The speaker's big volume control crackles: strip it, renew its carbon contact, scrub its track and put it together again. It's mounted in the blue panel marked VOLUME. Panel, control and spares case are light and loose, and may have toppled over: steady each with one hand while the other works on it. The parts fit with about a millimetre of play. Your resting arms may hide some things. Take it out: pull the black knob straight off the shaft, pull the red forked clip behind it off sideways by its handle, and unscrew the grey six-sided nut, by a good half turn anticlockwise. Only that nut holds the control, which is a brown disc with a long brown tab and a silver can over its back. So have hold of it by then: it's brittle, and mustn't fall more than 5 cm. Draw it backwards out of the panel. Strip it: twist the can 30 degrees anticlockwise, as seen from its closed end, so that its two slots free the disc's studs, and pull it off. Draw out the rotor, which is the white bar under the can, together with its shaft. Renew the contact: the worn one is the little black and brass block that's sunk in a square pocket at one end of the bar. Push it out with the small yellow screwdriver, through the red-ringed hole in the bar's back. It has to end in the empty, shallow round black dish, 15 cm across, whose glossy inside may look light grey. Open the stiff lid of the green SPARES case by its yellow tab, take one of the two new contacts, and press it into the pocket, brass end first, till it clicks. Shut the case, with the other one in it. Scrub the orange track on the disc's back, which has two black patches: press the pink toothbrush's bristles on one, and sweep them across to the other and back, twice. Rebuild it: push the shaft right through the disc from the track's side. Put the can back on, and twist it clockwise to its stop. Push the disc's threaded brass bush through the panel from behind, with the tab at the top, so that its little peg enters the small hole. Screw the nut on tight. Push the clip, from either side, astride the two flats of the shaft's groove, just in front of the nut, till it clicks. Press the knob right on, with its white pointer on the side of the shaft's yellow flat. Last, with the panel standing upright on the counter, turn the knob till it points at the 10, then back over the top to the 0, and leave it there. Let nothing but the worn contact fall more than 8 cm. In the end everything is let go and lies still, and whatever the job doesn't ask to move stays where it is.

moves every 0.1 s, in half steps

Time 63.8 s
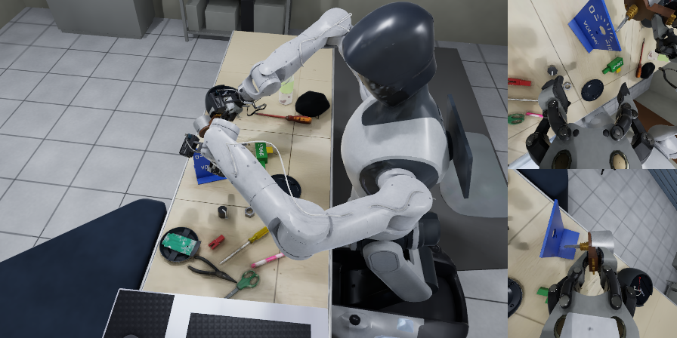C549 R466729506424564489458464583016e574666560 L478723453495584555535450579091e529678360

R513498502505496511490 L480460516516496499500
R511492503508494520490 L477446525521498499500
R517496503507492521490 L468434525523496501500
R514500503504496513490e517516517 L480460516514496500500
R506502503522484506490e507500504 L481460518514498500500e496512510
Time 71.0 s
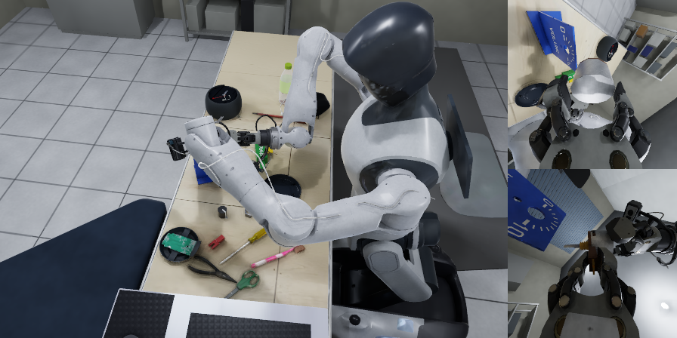C549 R476720476402490485518435426016e552662528 L467712472492565576471426561077e524689372

L502494493
L503490489e505474487
L502488487e505468485
R500504503 L500494492
R500504503 L501498499
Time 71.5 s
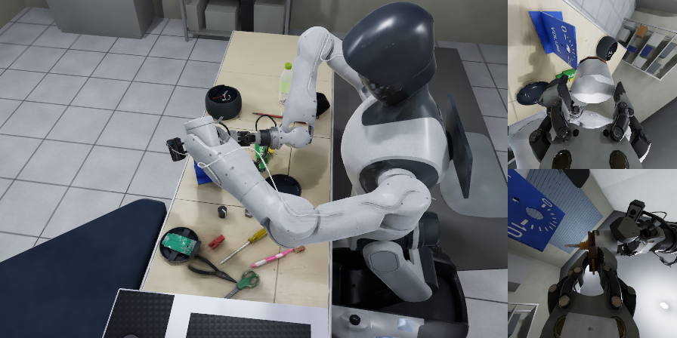C549 R476719476402489485519435426016e552662528 L467711470492565576471426560077e525685369

hold
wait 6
L503488486
L504474472
L501466463
L502468465
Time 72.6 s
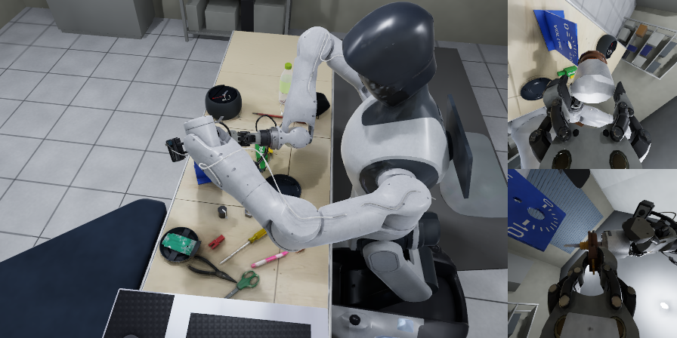C549 R476720476402490485518435426015e552663528 L468706465492565576471426560077e526683366

Re500512514 L500480459497498500490e515462472
Re500514517 L497490453494496500490e516460471
L489514442487490498490
L489530436486486494490
R502498496 L489534442487488495490
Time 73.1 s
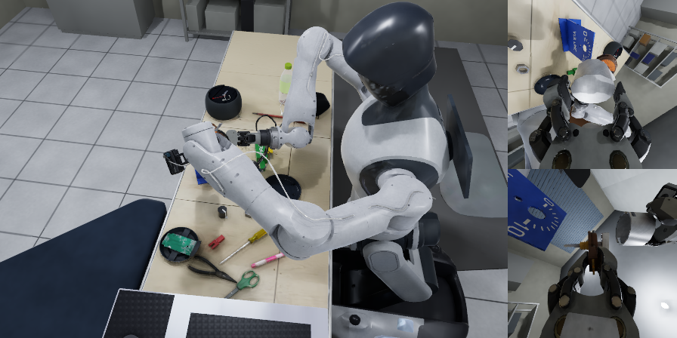C549 R476720477402489485518435426015e552664530 L467707452489571570465432564077e530677359

R502498496 L489534442486488497490
R500500497e498514516 L490538438485486495490e519472474
Re500516520 L489536433485484495490
L491522459490490498490
L493522460492492500490
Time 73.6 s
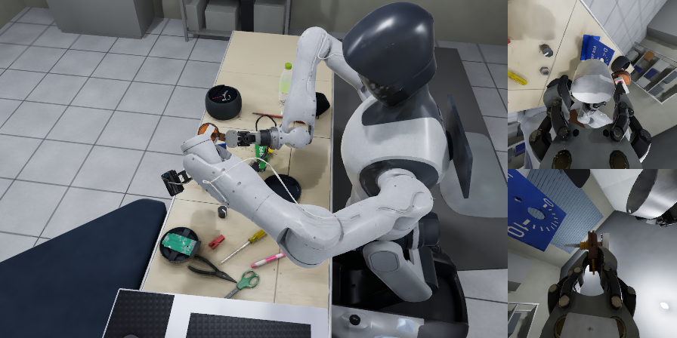C549 R476720476402489485518435426015e552666533 L465715439485578560456440567077e533673353

L493530449487490498490e515478483
L488538432486486497490e519474482
Re500516517 L493520460492492500490
Re501520521 L493522457490492498490
L493530449487492498490
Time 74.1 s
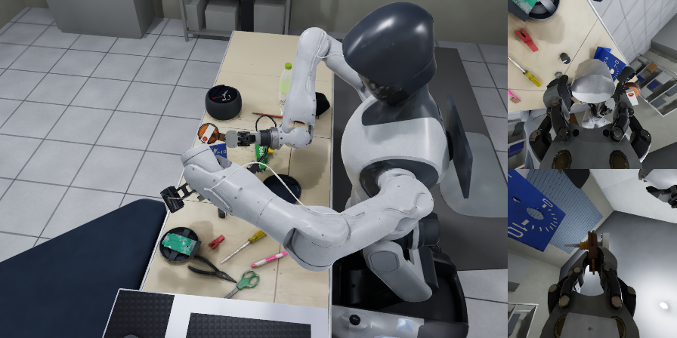C549 R476720476402489485518435426015e552668535 L463722427482584551449448568077e536669350

L488538432484490498490e513484490
L493522460492494500490e510478499
L493520460492498500490
Re502518517 L493530446486500500490
Re501522521 L488538432484496498490
